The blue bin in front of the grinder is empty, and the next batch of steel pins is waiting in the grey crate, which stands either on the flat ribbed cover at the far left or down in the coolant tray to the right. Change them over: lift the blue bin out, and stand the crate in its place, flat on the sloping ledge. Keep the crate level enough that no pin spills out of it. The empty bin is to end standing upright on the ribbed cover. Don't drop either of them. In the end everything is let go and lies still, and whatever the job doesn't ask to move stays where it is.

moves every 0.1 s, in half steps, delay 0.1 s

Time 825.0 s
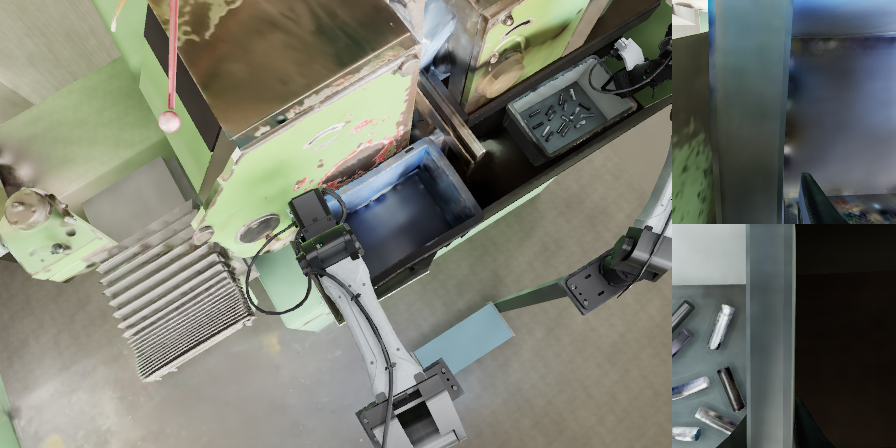C574 R650786416466590527584516552012 L476716294487597518585501552015

R498496506 L513438527526500494490
R500496507 L515460521520500492490
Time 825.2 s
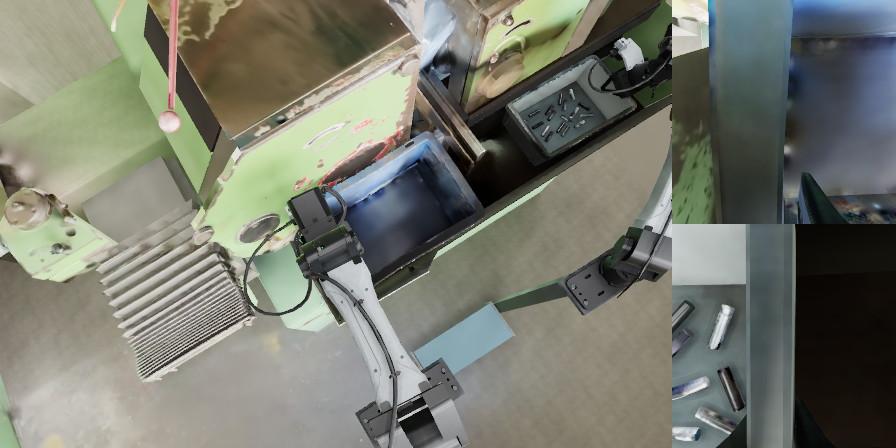C574 R650786417466590527584516552012 L475711296486596524585500552015

R501498506 L512486511510500493490
R502498504 L506500505502500494490
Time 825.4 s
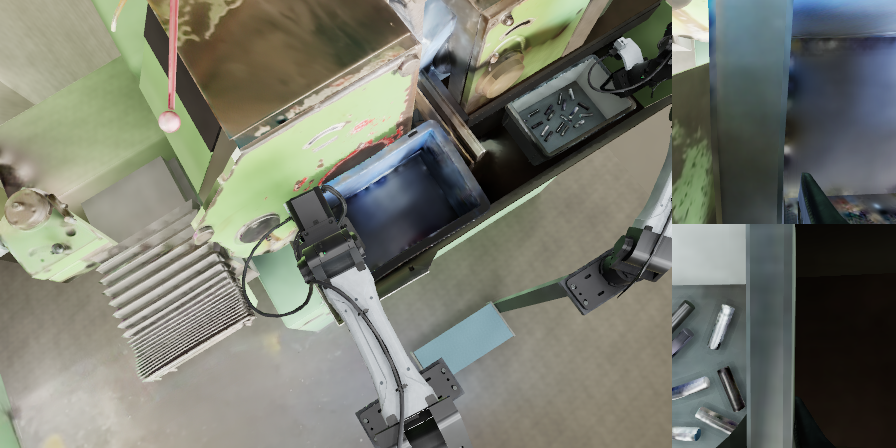C574 R649786417466590527584516552012 L477708297488595529586495551015

L500504503
hold
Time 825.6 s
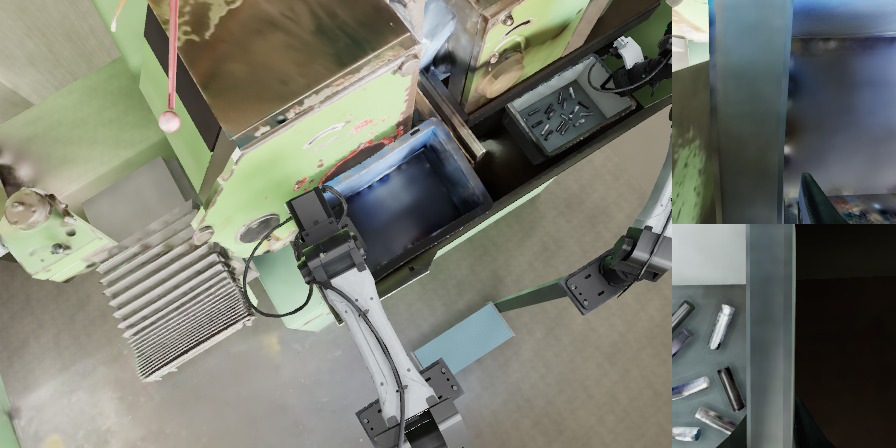C574 R649785417466590527584516552012 L477707297489595530586493551015

L499504502
hold
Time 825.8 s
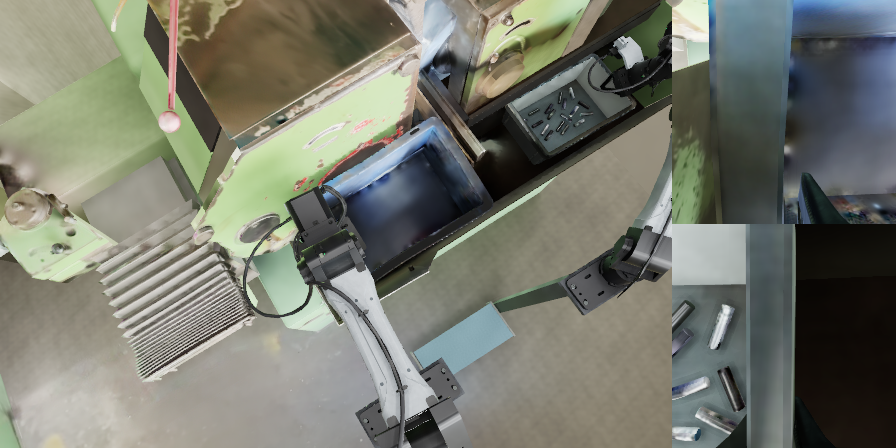C574 R649785417466590527584516552012 L477707297489595531586493551015

L499504502
L500504500
